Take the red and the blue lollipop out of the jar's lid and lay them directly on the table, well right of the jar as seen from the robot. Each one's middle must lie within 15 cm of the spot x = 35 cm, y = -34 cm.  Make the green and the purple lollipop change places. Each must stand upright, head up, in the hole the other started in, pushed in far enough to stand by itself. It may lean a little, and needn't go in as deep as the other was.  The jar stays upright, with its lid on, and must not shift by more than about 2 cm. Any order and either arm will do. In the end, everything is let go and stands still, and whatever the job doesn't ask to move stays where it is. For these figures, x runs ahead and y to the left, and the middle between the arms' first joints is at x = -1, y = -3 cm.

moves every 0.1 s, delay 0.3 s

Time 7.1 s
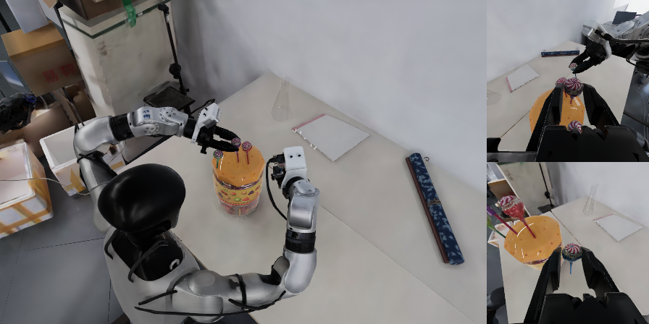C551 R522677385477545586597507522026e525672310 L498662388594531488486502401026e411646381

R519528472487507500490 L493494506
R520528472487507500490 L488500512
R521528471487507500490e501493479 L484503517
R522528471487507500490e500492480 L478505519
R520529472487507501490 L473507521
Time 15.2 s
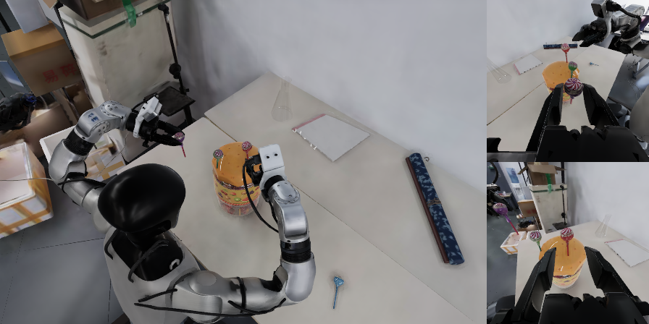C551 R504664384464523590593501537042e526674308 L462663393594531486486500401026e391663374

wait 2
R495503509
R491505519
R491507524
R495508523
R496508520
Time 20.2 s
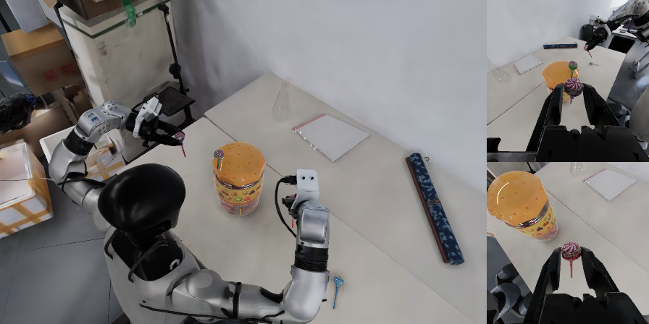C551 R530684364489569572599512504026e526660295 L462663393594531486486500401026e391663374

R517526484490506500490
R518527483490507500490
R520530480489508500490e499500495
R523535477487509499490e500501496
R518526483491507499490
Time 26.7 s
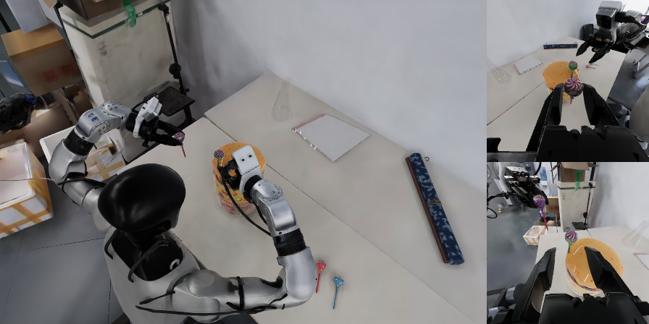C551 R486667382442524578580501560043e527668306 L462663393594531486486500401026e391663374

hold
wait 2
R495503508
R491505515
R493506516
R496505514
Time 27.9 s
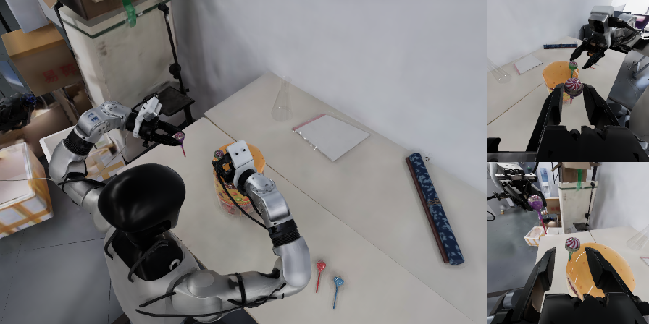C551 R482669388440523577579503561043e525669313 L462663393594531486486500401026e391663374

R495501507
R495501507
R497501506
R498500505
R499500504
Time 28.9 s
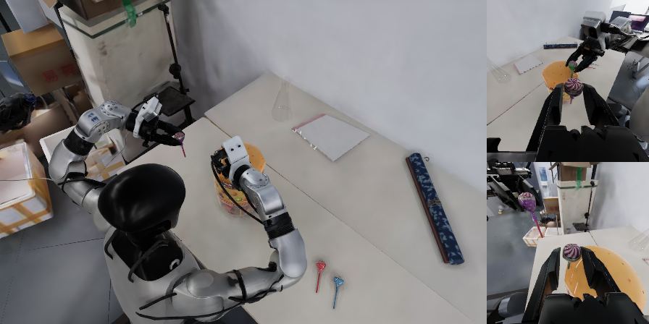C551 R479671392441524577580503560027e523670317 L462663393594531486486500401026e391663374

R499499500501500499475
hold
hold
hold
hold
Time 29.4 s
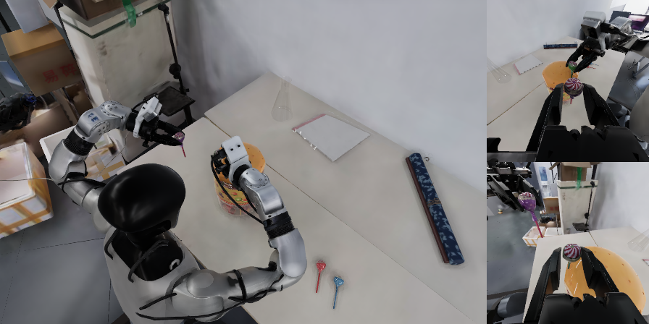C551 R479671392441524577580502560026e523670317 L462663393594531486486500401026e391663374

R501495500
R501492500
R502486500
R503483499
R503480499
R502479498
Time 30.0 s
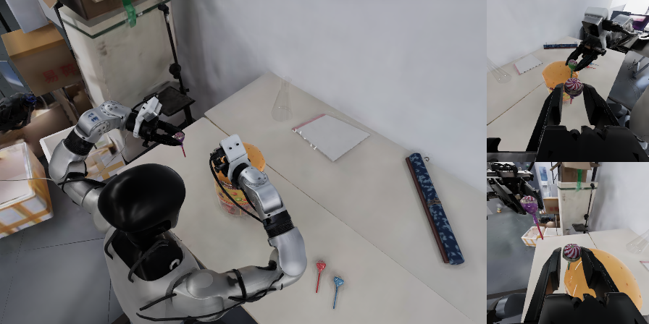C551 R479669392441524577580500560026e523669318 L462663393594531486486500401026e391663374

R514483497497502502490
R524487497496504502490
R524493497497504502490
R519497497497503502490
R518500497497502502490
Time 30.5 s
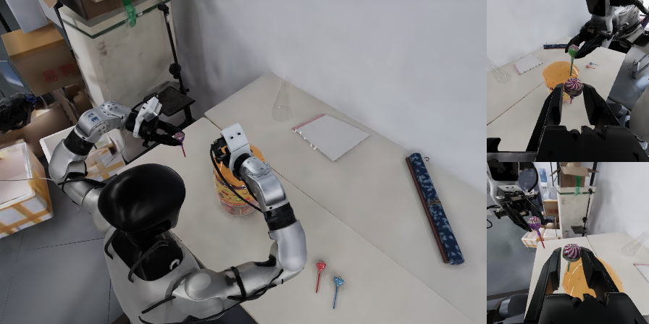C551 R482660392443524579581500559026e523663318 L462663393594531486486500401026e391663374

R518502498497503502490
R516502498498503501490
R512502498
R512503499
R509506499
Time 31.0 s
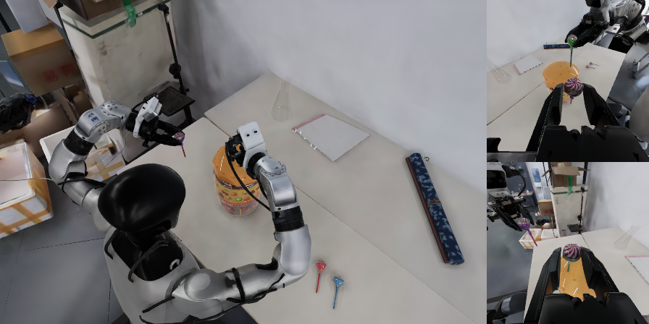C551 R490658392446524581583503555026e524661315 L462663393594531486486500401026e391663374

R508509499498502501490
R506510499
R505507499
R502504499
R502503499
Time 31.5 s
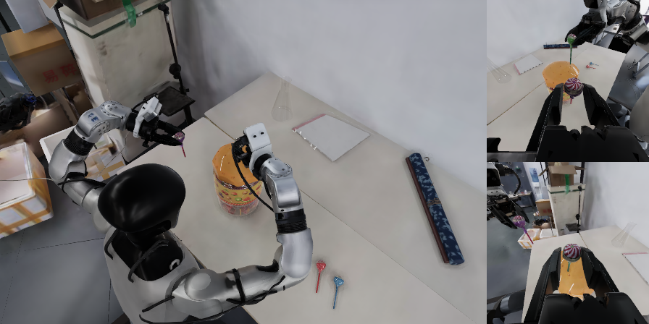C551 R493659392448525581585504553026e524661314 L462663393594531486486500401026e391663374

R502503499
R502503499
R501503499
R501503499
R501502499
hold
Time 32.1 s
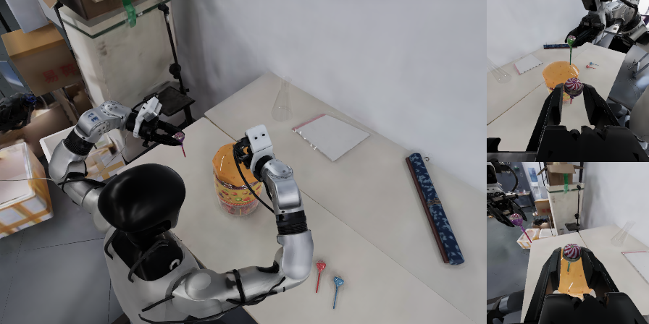C551 R494660392448525582585504553026e525662314 L462663393594531486486500401026e391663374

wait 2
R499502498
R499505497
R499503498
R498499499
R498497500
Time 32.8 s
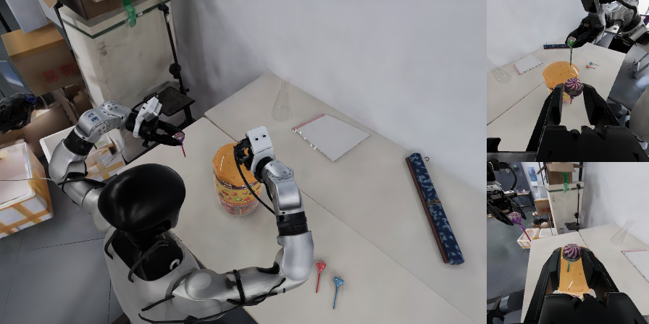C551 R495661391448526582585505552026e525662313 L462663393594531486486500401026e391663374

R499497500
R499497500
R499497500
R499497500
R499498500
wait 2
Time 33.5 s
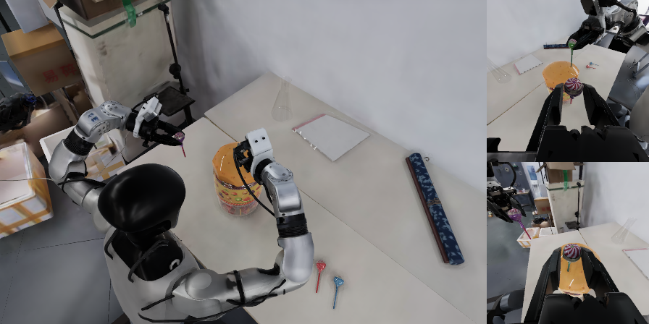C551 R494662391448526582585505552026e525663313 L462663393594531486486500401026e391663374

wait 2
R500501500
R500502501
R500502501
R501503501
R501504501
R500504501
R500504500
R500504500
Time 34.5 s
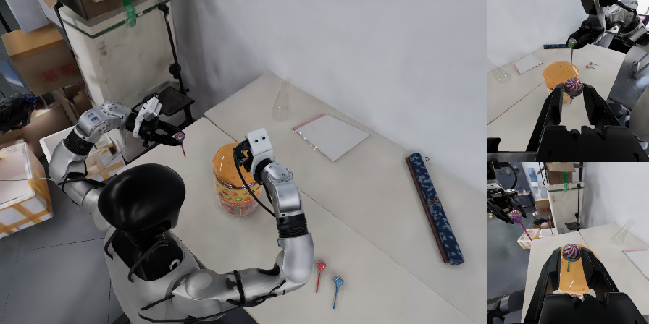C551 R494662391448525582585505552026e525663312 L462663393594531486486500401026e391663374

R500504501
R500505501
R500505501
R500506500
R501507500
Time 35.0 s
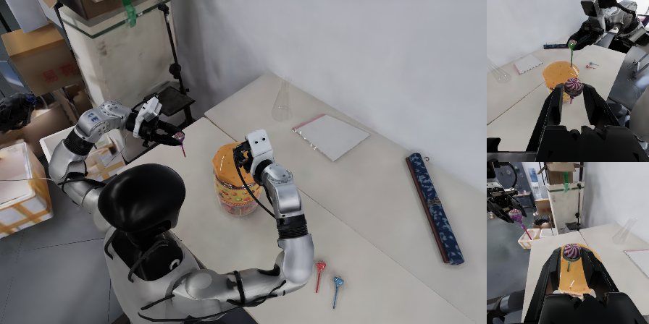C551 R494663391448525582585505553026e525664312 L462663393594531486486500401026e391663374

R501508500
R500500500500500500490
hold
hold
hold
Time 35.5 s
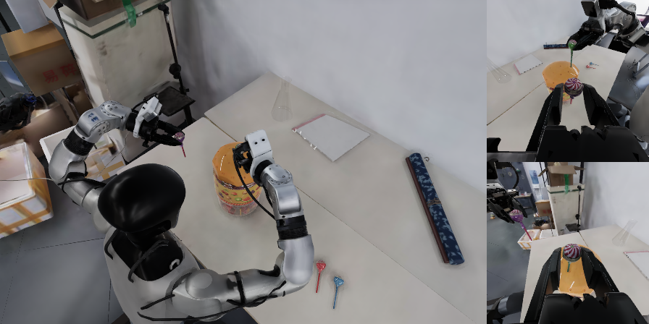C551 R494662391447523582585504553026e525664312 L462663393594531486486500401026e391663374

R500500500
R500499500
R501497500
R501495500
R501497500
R501500500
hold
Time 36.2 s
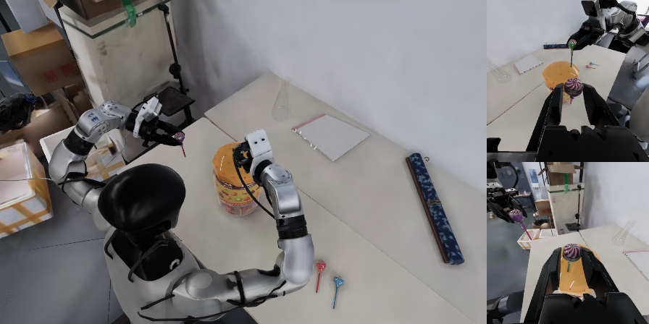C551 R494662391448524582585504553026e525664312 L462663393594531486486500401026e391663374

hold
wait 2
R501502501
R502502501
R502501501
hold
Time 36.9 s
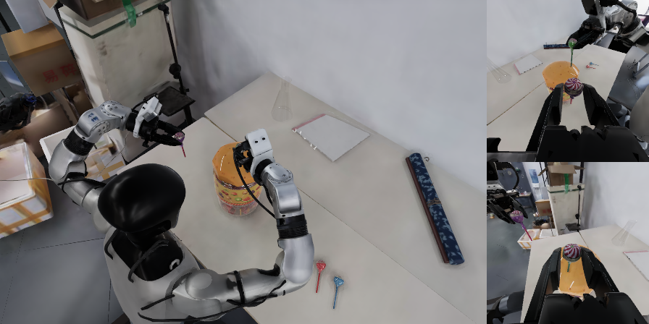C551 R494662391447524582585504553026e525664312 L462663393594531486486500401026e391663374

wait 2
R500502500
R500502500
R500502500
R500502500
R500503500
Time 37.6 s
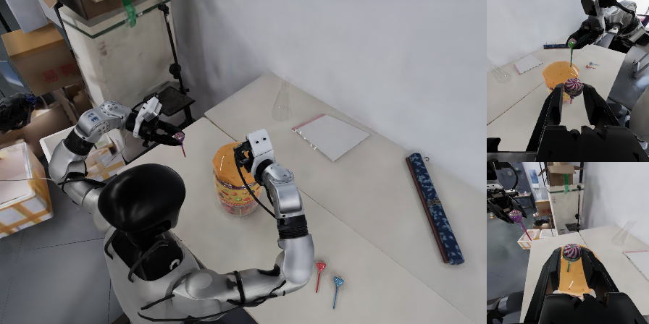C551 R494662391447524582585505553026e525664312 L462663393594531486486500401026e391663374

R499503500
R499503500
R499503500
R499503500
R499504500
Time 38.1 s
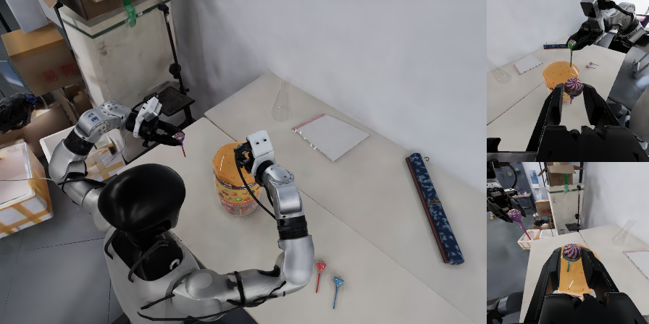C551 R495663391447523582585505553026e525665312 L462663393594531486486500401026e391663374

R499504500
R499504500
R499504500
R499504500
R499503500
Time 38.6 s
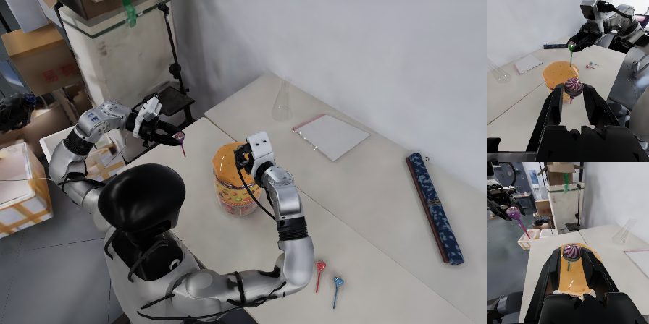C551 R494664391447523582585505553026e525665312 L462663393594531486486500401026e391663374

R499502500
R499502500
R499502500
R500502500
R500502500
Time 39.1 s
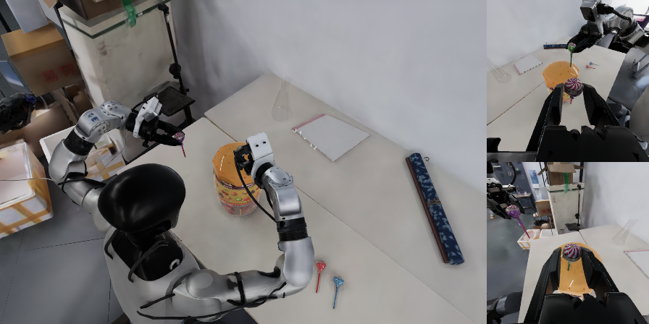C551 R494665391447523582585505553026e525666312 L462663393594531486486500401026e391663374

hold
hold
R500500500
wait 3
R499500500500500500515 L513501498
R499500500500500500515 L526502495500500502490
R500500500500500500512 L537503491500500503490
R500497500 L539502490500500503490
R500497500 L536501492
R508494488 L532501494499500501490
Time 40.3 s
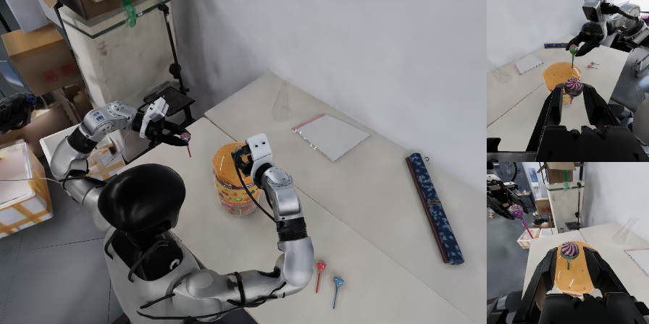C551 R494666391448524582585505553038e525666311 L467664393593534488486501401026e393661376

R516490475 L530502495499500501490
R514491476 L521500497
R511494474 L511500501
R512496472 L504501502
R515496471 L503503501
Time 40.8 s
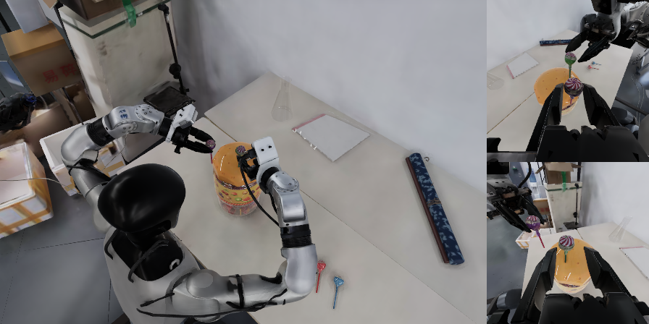C551 R499664386449524583586504551039e526665307 L482666389591539486485502401026e401653380

R510495476 L503502500
R506495484 L502501500
R505496487
R505497488
R506498488
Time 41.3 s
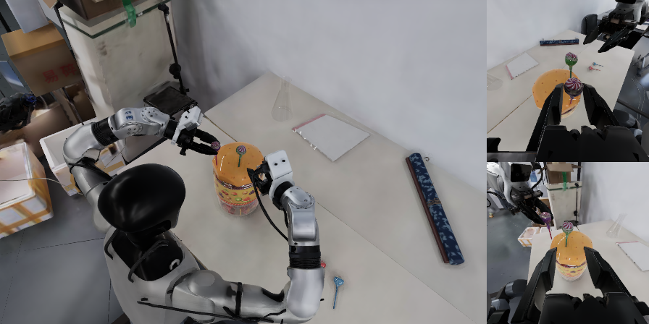C551 R505663375449524582585504552039e527664296 L485668390591539487486501401026e402652380

R505497490
R505498491
R505498492
R505499492
R505498492
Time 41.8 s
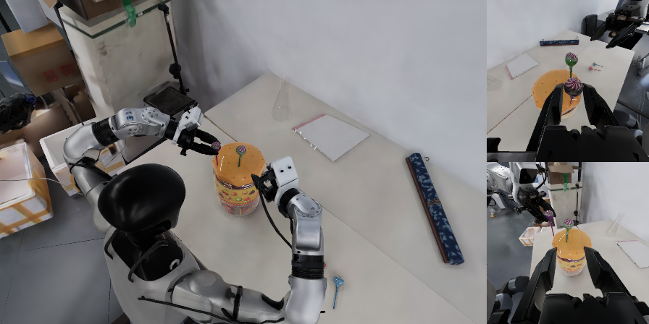C551 R507662371448524582585504553039e526664292 L485668389591538487486501401026e402652380

R504499494
R502499497
hold
hold
hold
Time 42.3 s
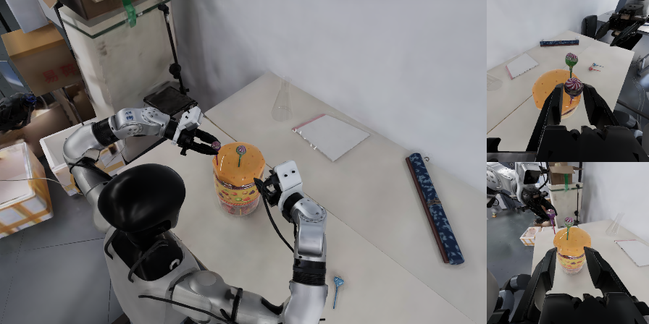C551 R508662368447524582585504553039e526663289 L485668389592538487486501401026e402652380

R502500499
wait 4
L498501500
L497502501
L498502501
hold
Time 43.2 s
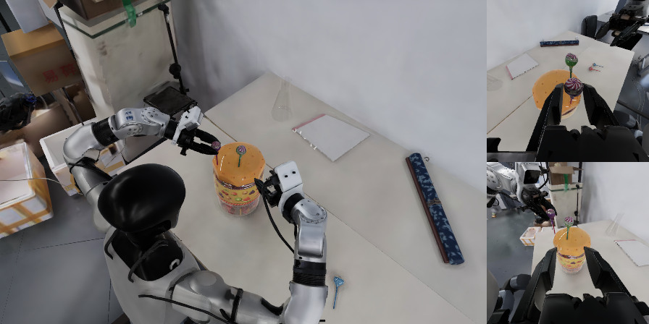C551 R509662368448523582585504553039e526663289 L485668389592538487486501401026e402653380

hold
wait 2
L499502501
L499502501
hold
hold
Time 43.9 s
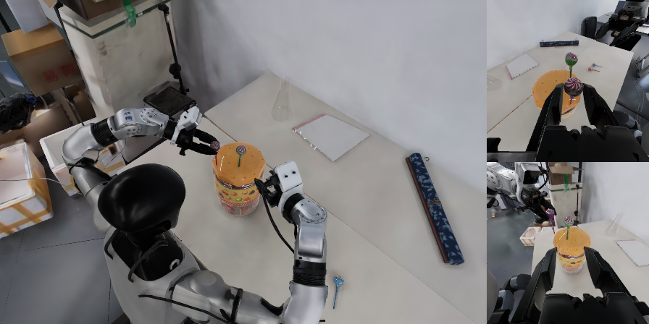C551 R509662368448523582585504553039e526663289 L484668390592537487486501401026e401653380

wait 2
L500501500
L500502500
L500502500
L500502500
L501502500
L501502500
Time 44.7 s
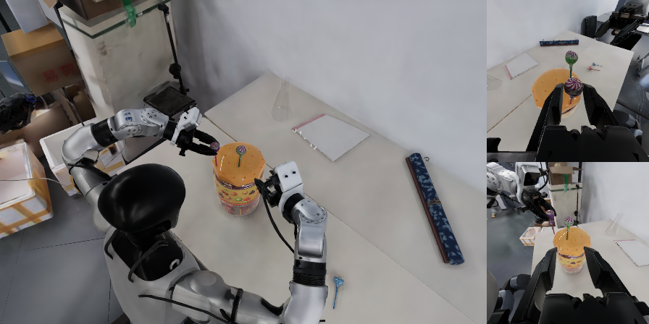C551 R509662368448523582585504553039e526663289 L484669390592538487485500401026e401653380

L500502501
L500502500
L500503501
L500503500
L500503501
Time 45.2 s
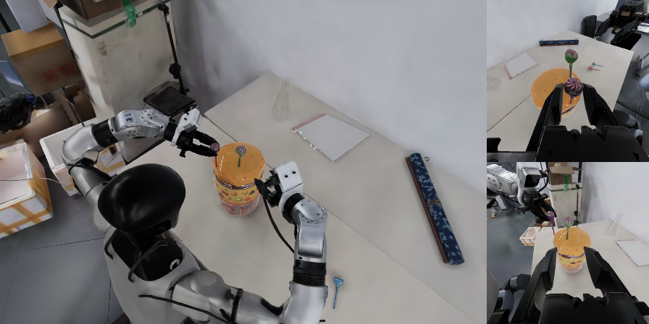C551 R509662368448523582585504553039e526663289 L484669389592538487485500401026e401653380

L501503500
L501503501
L500503500
L500504500
L500505500
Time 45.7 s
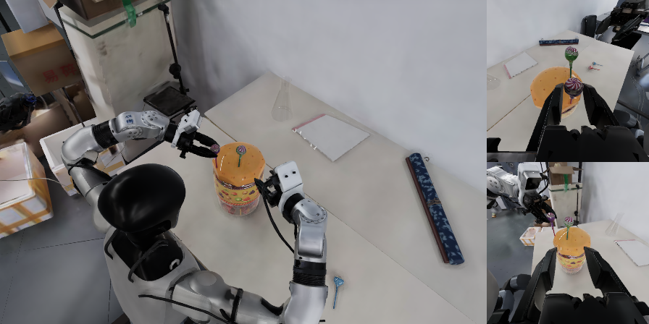C551 R509662368448523582585504553039e526663289 L484671389592537486485501401026e401654380

L500504500
L500502500
hold
hold
L500501500500500501515
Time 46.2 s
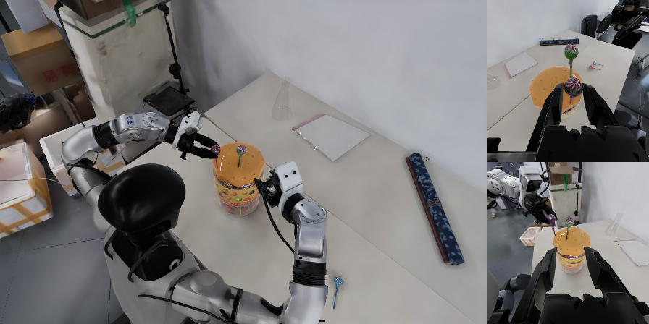C551 R509662368448523582585504553039e526663289 L485672390592537487486501401026e401654380

L500501500500500501515
L500501500500500501512
hold
hold
hold
hold
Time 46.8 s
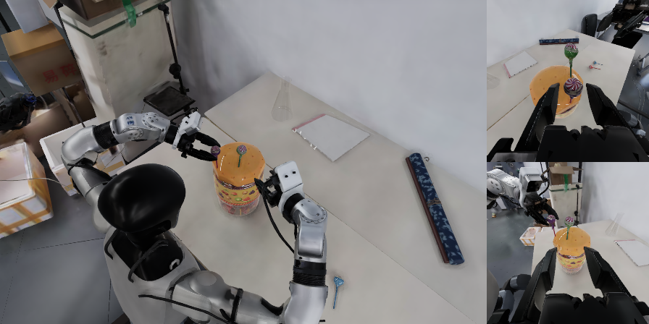C551 R509662368448523582585504553039e526663289 L484672389592538487486501401039e400654380

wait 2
L486494503
L472489505
L476490504
L475495503
L473498503
L470498505
L476499503
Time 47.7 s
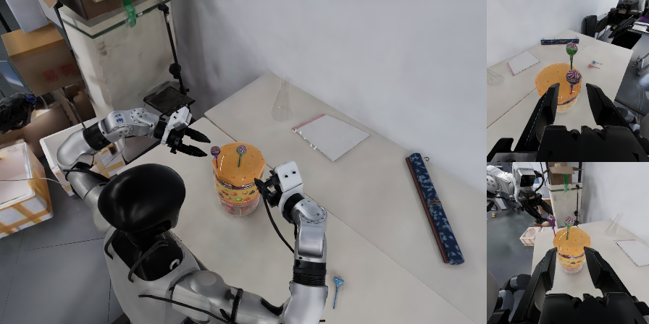C551 R509662368448523582585504553039e526663289 L477669391592538487486500401039e397657378

L484499502
L487500502
L488501501
L488501502
L490501501
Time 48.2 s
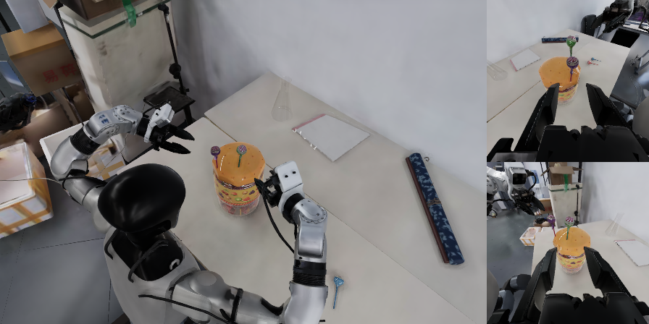C551 R509662368448523582585504553039e526663289 L467668392592537487486500401039e392661375

L491501501
L492502501
L492502501
L493502501
L495502501
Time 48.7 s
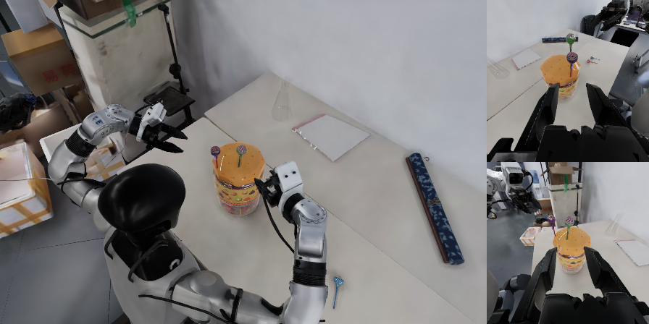C551 R509662368448523582585504553039e526663289 L462668393592537487485501401039e390663374

L498502500
hold
hold
hold
hold
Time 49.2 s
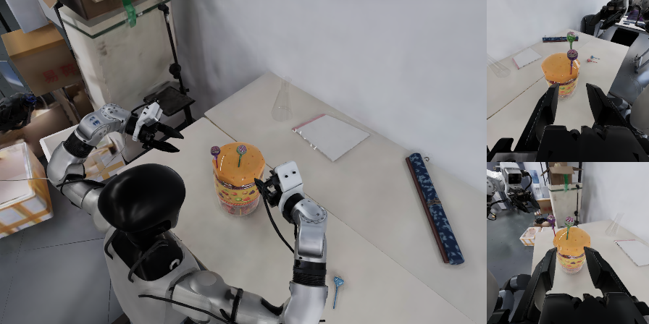C551 R509662368448523582585504553039e526663289 L460668394592537487486501401039e390664373

hold
hold
hold
hold
hold
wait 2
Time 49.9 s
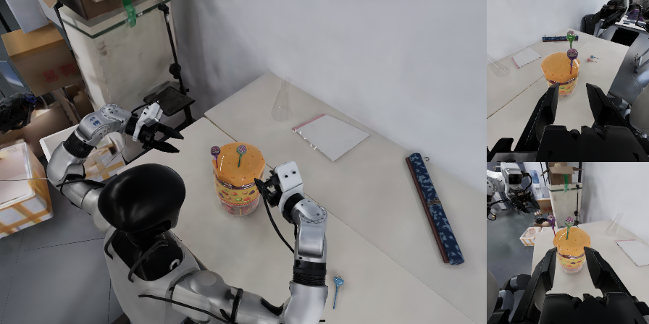C551 R509662368448523582585504553039e526663289 L460669393592537487486501401039e390664373

hold
hold
hold
hold
hold
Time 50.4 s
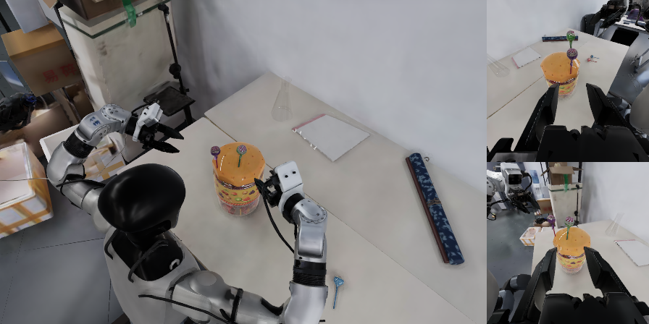C551 R509662368448523582585504553039e526663289 L460669393592538487485501401039e390664373

hold
